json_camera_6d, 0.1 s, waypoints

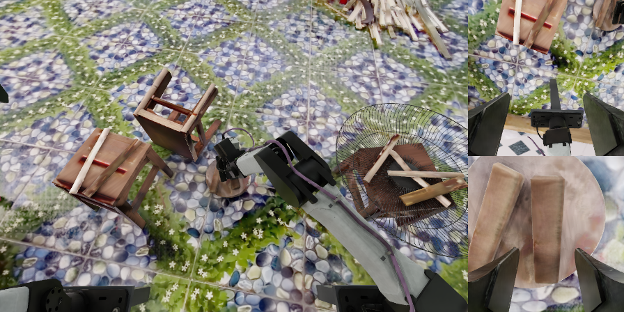R -3 73 882, -12 2 99, 97 -22 12, 65. L -360 -84 282, -2 2 100, 100 -3 2, 87. Camera 875, 0 -47 -88
{"right": {"position": [-0.003, 0.073, 0.882], "rotation": [-0.222, -0.975, -0.007, 0.967, -0.222, 0.122], "gripper": 0.065}, "left": {"position": [-0.360, -0.084, 0.282], "rotation": [-0.033, -0.999, 0.019, 0.999, -0.033, 0.019], "gripper": 0.087}}

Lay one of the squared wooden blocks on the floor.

{"right": {"position": [-0.003, 0.078, 0.890], "rotation": [-0.221, -0.975, -0.007, 0.968, -0.220, 0.122], "gripper": 0.064}, "left": {"position": [-0.360, -0.084, 0.282], "rotation": [-0.033, -0.999, 0.019, 0.999, -0.033, 0.019], "gripper": 0.087}}
